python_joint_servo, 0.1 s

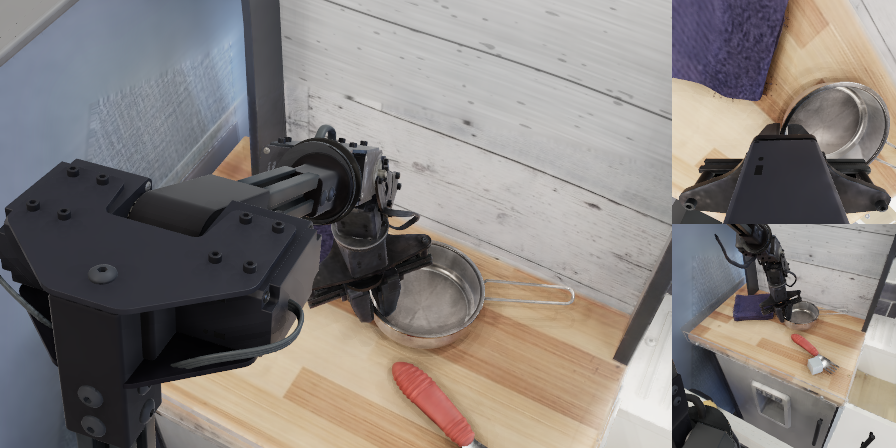R joints 11 18 23 -6 45 -35, 318 50 30, 8 -9 -99, 76 -63 12, 6. Camera -20 -120 606, 53 32 -78, 52 -86 0
arm.servo_j([0.200, 0.312, 0.393, -0.113, 0.783, -0.619])
arm.gripper.move(0.006)

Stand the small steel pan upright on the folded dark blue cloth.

arm.servo_j([0.195, 0.212, 0.357, -0.102, 0.885, -0.634])
arm.gripper.move(0.000)
